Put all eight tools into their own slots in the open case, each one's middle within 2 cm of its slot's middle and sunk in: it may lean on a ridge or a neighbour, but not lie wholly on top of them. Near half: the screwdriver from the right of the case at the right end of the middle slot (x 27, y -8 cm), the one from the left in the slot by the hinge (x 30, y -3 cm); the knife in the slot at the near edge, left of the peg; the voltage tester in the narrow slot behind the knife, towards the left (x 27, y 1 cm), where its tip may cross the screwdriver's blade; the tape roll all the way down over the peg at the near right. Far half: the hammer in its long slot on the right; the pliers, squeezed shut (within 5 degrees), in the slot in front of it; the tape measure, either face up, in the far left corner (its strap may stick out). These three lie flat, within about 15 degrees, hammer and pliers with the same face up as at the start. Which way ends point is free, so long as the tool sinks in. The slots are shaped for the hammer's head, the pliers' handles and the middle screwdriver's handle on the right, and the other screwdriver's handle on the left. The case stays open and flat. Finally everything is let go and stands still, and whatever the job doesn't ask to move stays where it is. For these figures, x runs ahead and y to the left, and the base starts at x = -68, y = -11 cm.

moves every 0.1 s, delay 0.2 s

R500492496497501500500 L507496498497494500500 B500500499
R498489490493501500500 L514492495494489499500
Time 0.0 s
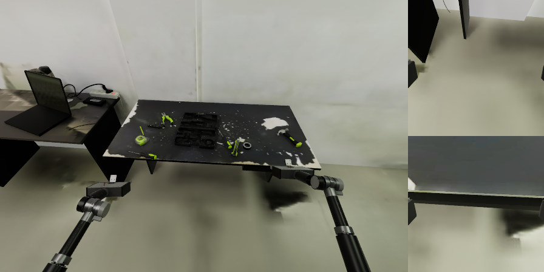C543 R602691394498569573600502500083e610652250 L396701377498569573600499503082e394655233 E500543

R493482475486502500500 L532483491488477496500
R487476460479504501500 L544475487482466495500
R481482450478505501500 L561471486481462489500e577475558
R477489444478504501500 L559468487482460487500e537474566
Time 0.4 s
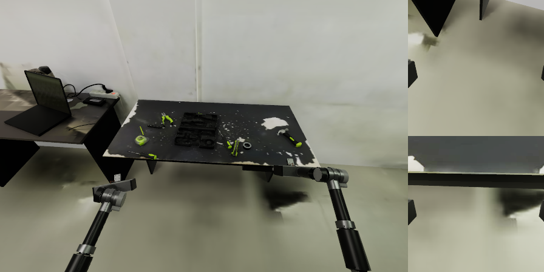C543 R601685385501580559600502496083e608652254 L403698372480580557595501532082e416653241 E500543

R475492442477504502500 L558467489484460484500
R475491442477504502500 L556466490486460482500
R476492441477504503500 L552469490490462481500e496480546
R476492442477504504500 L548470493494464481500e494486531
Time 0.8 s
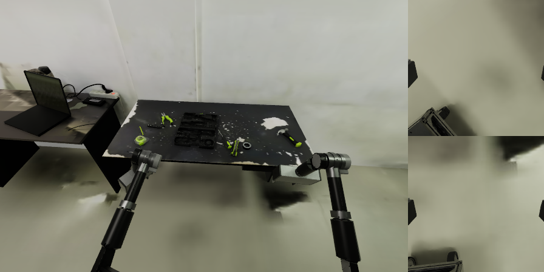C543 R593680360503596528599501486083e601650261 L428686363477596516556500583082e436642266 E500543

R477492445478503503500 L532480494497476486500
R478492447480503503500 L519487497499486492500
R484495463486502503500 L509495498500493496500e489502504
R490498478491501502500 L502499501e482505504
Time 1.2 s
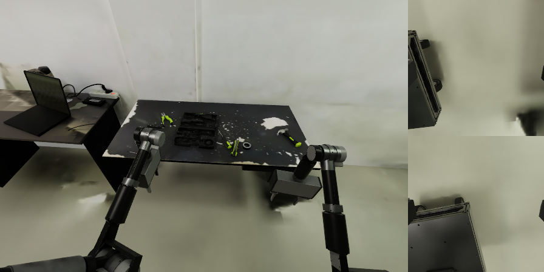C543 R583676336499600495598500479083e595649265 L446676359497600500513501599082e436636279 E500543

R495500488495500501500
R498501496
R499501497
R499501498
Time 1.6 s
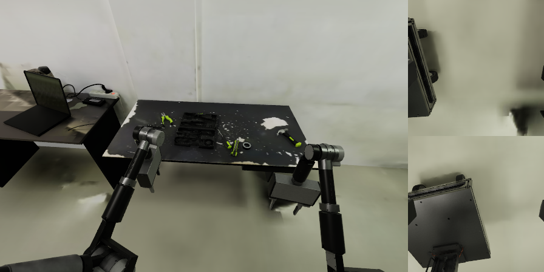C543 R580674328497599484597499477083e592648266 L447675359500600500510500600082e433637280 E500543

R499501498
R499501497
R499501497
R499501497
R499501497
R499501498
hold
B505502499
B509504499
B514505499
B517506499
B518507499
B518507498
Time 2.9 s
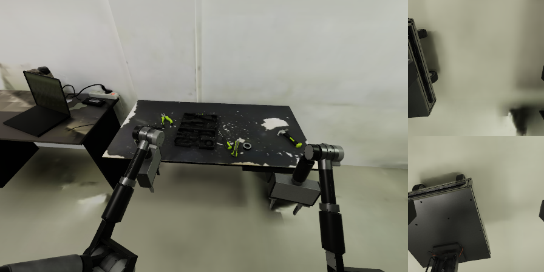C543 R580674328497599484597500477083e592648266 L447675359500600500510500600082e433637280 E500543

B518508498
B518508498
B518507498
B518507499
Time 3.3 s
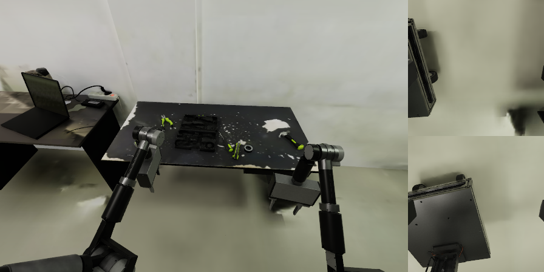C544 R579676326496599484597500476083e591650264 L447676359500600500510500599082e431638280 E500543

B518507499
B518507498
B518508498
B519508498
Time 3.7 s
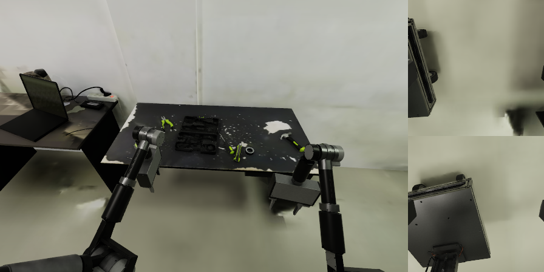C544 R575678329496599484597500476083e586653267 L443679362500600500511500599082e427641283 E500543

B519508499
B519507499
B518507499
B518507498
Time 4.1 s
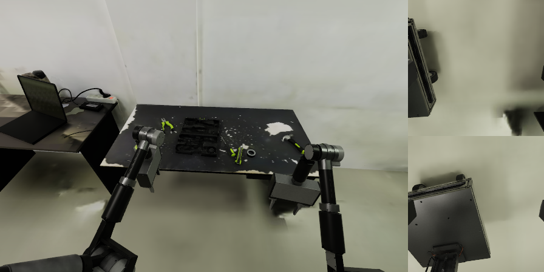C543 R583672327496599484597500477083e595646265 L451673359500600500510500599082e435635280 E500543

B518507498
B518507498
B518507498
B518507498
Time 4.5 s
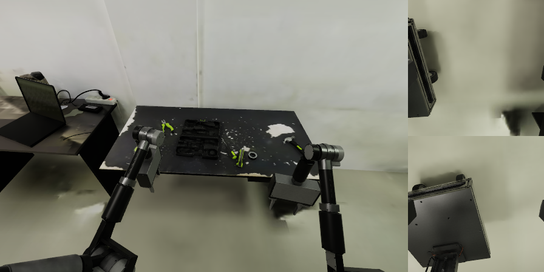C543 R581673328496599484597500476083e592647266 L449674360500600500511500599082e433636281 E500543

B518508499
B518508499
B518508499
B518507498
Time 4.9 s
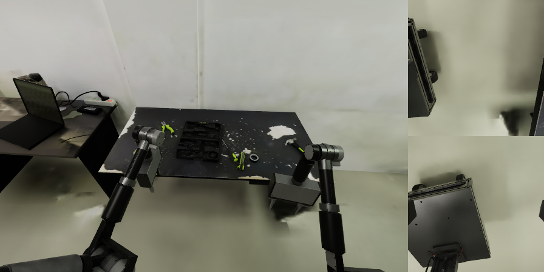C542 R577670327496599484597500476083e589644265 L445671360500600500511500599082e430633282 E500543

B518507498
B518507498
B518507498
B519507499
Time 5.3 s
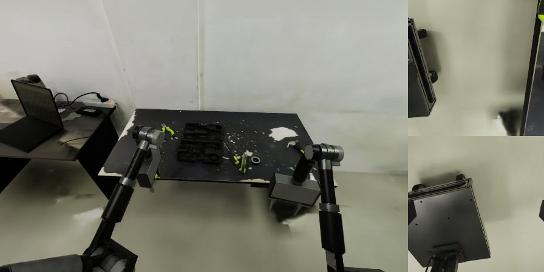C543 R579673324497599484597500477083e591647262 L447674356500600500510500600082e432636277 E500543

B519508499
B519508499
B518508498
B518507498
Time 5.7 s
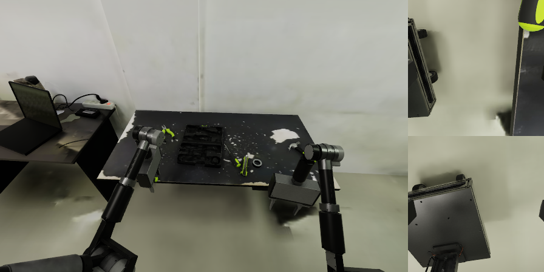C544 R580676328497599484597500477083e592650267 L448676360500600500509500600082e433638281 E500543

B518507498
B518507498
B518507498
B518507499
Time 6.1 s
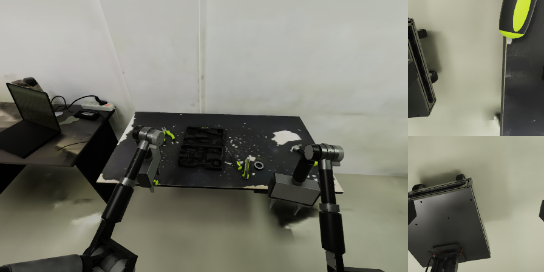C544 R580676328496599484597500477083e591650266 L447677360500600500510500599082e432639281 E500543

B518507499
B518508499
B518508498
B518508498
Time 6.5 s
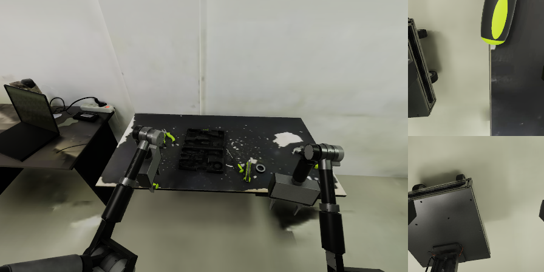C544 R582679331496599484597500477083e594653269 L450679363500600500510500599082e435641284 E500543

B518507498
B518507499
B518507499
B519507498
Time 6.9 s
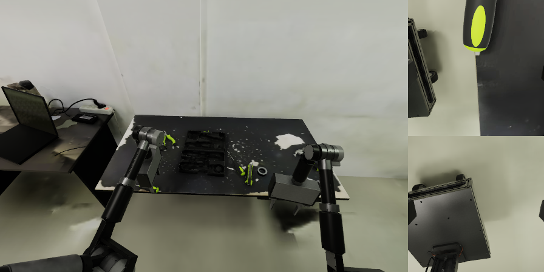C544 R582678325496599484597500477083e594652263 L450678357500600500510500600082e435640278 E500543

B519508498
B519508498
B518508498
B518507499
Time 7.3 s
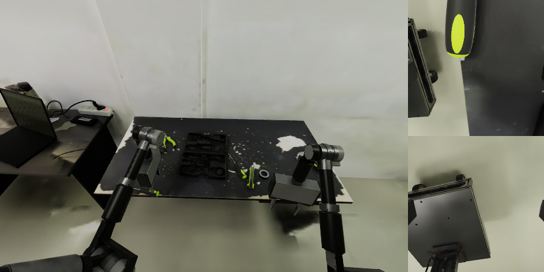C543 R582673329496599484597500477083e594647267 L450674361500600500510500599082e435636281 E500543

B518507499
B518507498
B518507498
B518507498
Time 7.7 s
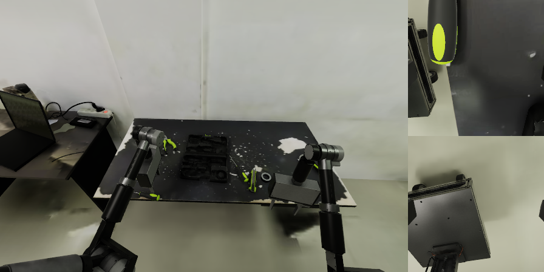C543 R581675328497599484597500477083e593650266 L449676359500600500510500600082e434638280 E500543

B518507499
B518508499
B518508498
B518508498
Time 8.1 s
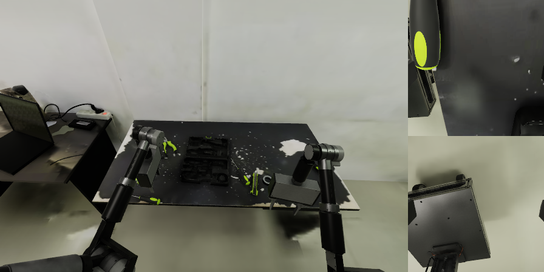C543 R578676329497599484597500477083e590650267 L446676360500600500510500600082e431638281 E500543

B518507498
B518507498
B518507498
B518507499
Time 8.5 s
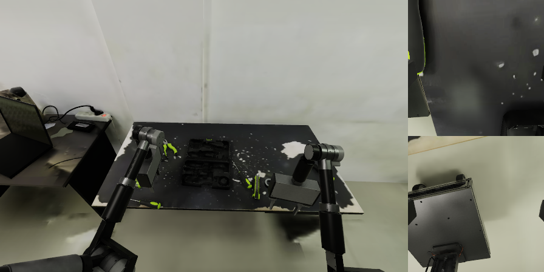C543 R582676330497599484597500478083e594650268 L450677361500600500509500600082e435639282 E500543

B519508499
B519508498
B519508498
B518507498
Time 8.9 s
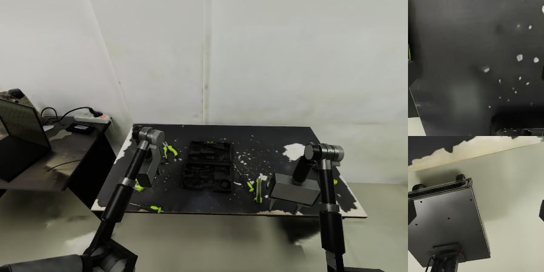C543 R580674327496599484597500477083e591648265 L448675360500600500510500599082e432637281 E500543

B518507498
B518507499
B518507499
B518507499
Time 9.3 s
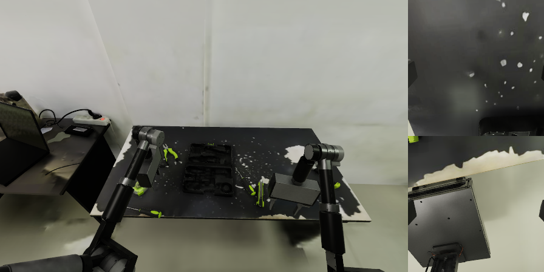C543 R577678329496599484597500476083e588652267 L445678362500600500511500599082e429640283 E500543

B518508498
B518508498
B518508498
B518507498
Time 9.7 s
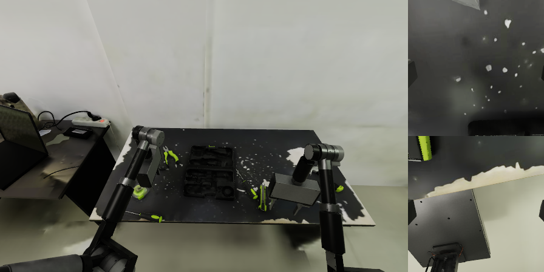C543 R581674331497599484597500477083e593648269 L448675363500600500509500600082e434637283 E500543

B518507499
B518507499
B518507498
B518507498
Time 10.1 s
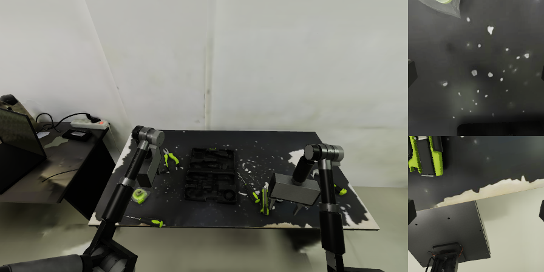C543 R578676329497599484597500478083e590650267 L445677359500600500509500600082e430639280 E500543

B518508498
B518508499
B518508499
B519507499
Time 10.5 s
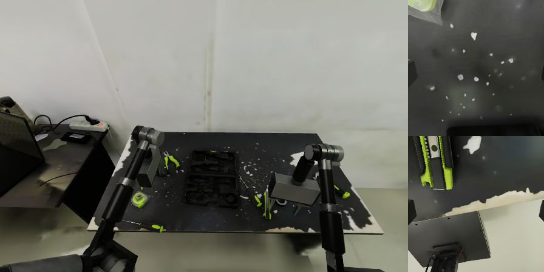C543 R582677328497599484598500478083e594651267 L449677359500600500509500600082e435639280 E500543

B519507498
B518507498
B518507498
B518507498
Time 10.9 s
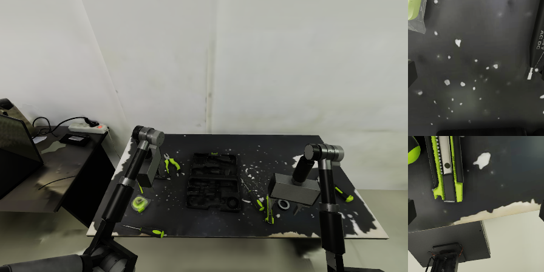C544 R576678321496599484597500475083e587652259 L444679355500600500512500599082e428641277 E500543

B518507499
B518508499
B518508498
B518508498
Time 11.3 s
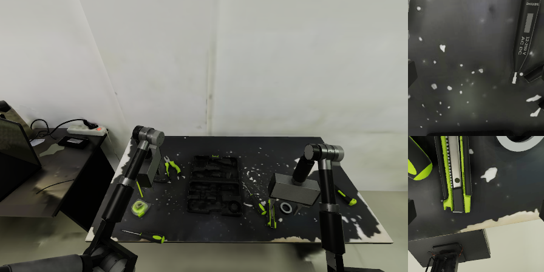C543 R579674328497599484597500477083e591648267 L446675360500600500510500600082e431637281 E500543

B518507498
B518507499
B518507499
B518507499
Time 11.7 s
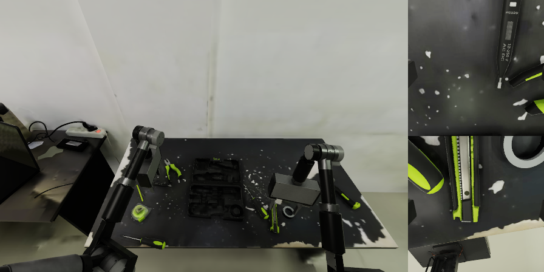C544 R580676325496599484597500477083e591651263 L447677357500600500510500599082e432639278 E500543

B518508498
B519508498
B519508498
B519507498
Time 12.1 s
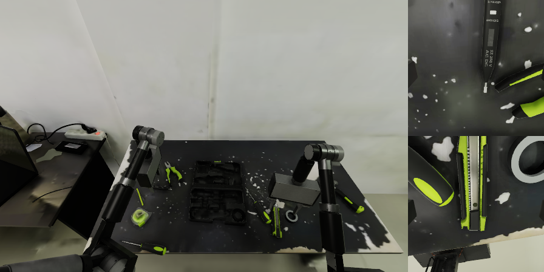C542 R578673330496599484597500476083e590647268 L446673362500600500511500599082e431635283 E500543

B518507498
B513505499
B508504499
B504503500
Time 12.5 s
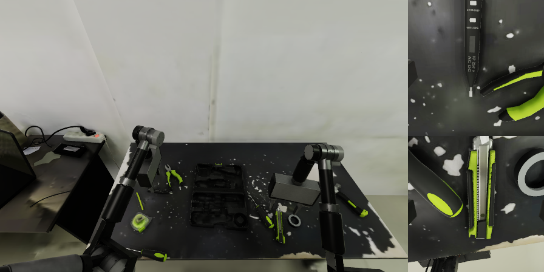C544 R580676327497599484597500477083e592650265 L447676358500600500510500600082e433638279 E500543

hold
hold
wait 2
L502504498500501500488
L504508496500501500488
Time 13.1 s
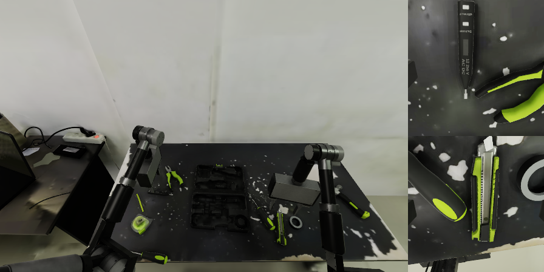C544 R580676326497599484597500477083e592650265 L447676358500600500510500600082e432639279 E500543

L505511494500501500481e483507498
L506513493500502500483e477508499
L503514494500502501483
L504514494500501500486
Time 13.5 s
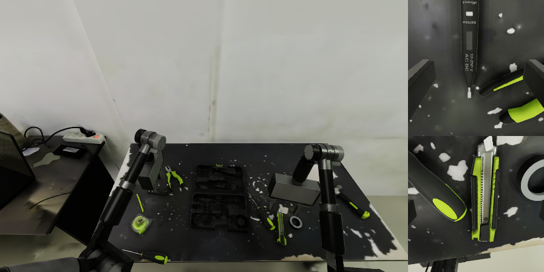C544 R580676326497599484597500477083e592650265 L449680356500600500511500599056e429640277 E500543

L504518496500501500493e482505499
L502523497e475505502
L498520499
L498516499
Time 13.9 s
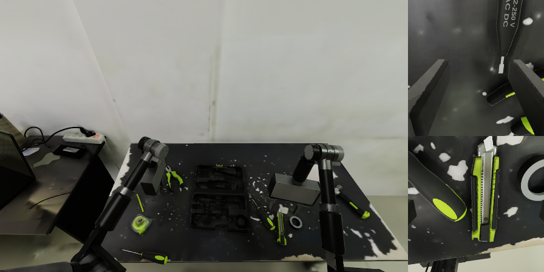C544 R580676326497599484597500477083e592650265 L452687354501600501513499599037e423643276 E500543

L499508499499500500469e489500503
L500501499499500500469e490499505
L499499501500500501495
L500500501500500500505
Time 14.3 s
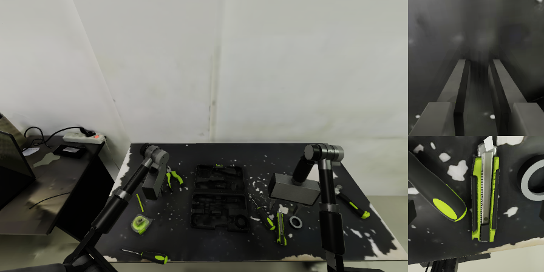C544 R580676326497599484597500477083e592650265 L452693353501600499513501599011e419644276 E500543

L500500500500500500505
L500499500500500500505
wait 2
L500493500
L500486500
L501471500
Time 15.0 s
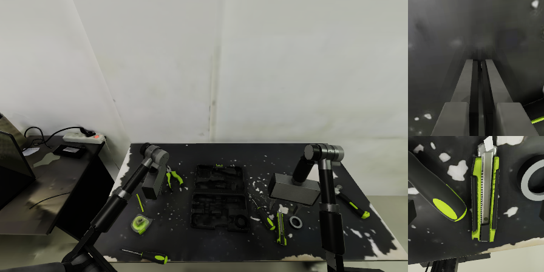C544 R580676326497599484597500477083e592650265 L451693354500600499513501599002e417644277 E500543

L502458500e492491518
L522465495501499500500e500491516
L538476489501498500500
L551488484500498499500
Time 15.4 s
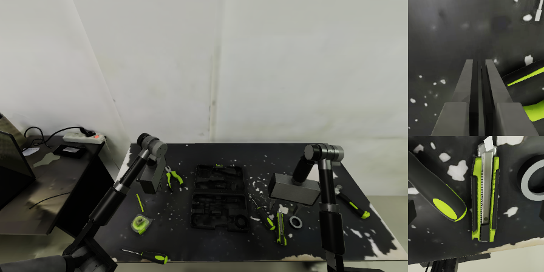C544 R580676326497599484597500477083e592650265 L452681353501600499513501599002e417642280 E500543

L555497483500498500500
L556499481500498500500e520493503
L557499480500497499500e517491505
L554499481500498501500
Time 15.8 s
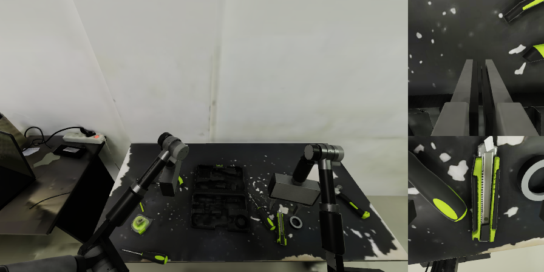C544 R580676326497599484597500477083e592650265 L474675346500600499508501600002e430638281 E500543

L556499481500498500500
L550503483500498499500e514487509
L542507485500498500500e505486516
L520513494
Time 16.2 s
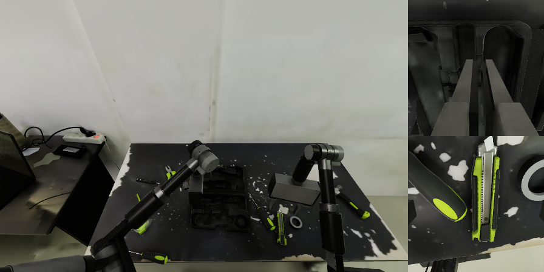C544 R580676326497599484597500477083e592650265 L498675338501600499503501600002e439635282 E500543

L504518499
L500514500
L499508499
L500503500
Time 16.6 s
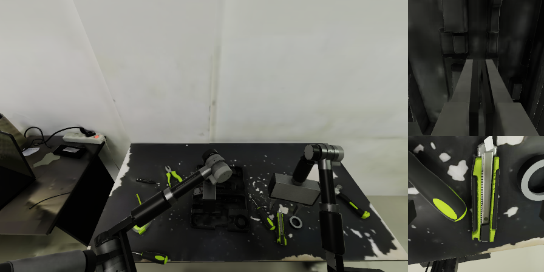C544 R580676326497599484597500477083e592650265 L506681336500600500502500600002e439632285 E500543

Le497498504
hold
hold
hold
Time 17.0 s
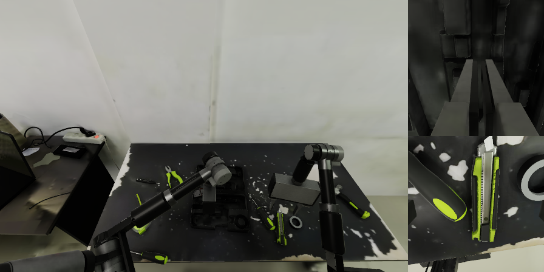C544 R580676326497599484597500477083e592650265 L506683336500600500502500600002e438633285 E500543

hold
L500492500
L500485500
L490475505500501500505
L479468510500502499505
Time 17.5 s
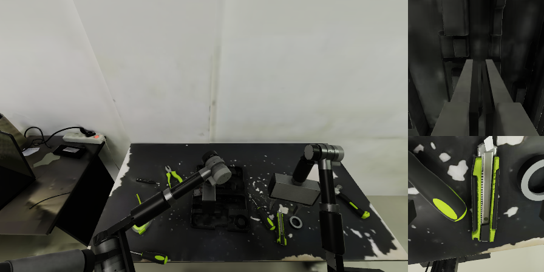C544 R580676326497599484597500477083e592650265 L506681336500600500502500600002e437632286 E500543

L463480519500502498507
L449495525500502498507
L444500526500502499507e451503515
L443500526500502499506e449500515
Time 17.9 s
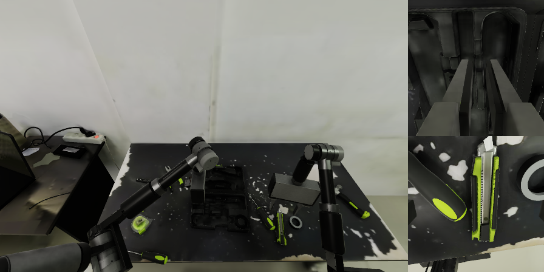C544 R580676326497599484597500477083e592650265 L495672341502600500505500600009e431632290 E500543

L441500527501502499508
L442500527501502498506
L444500526500502498507
L442500526500502499506
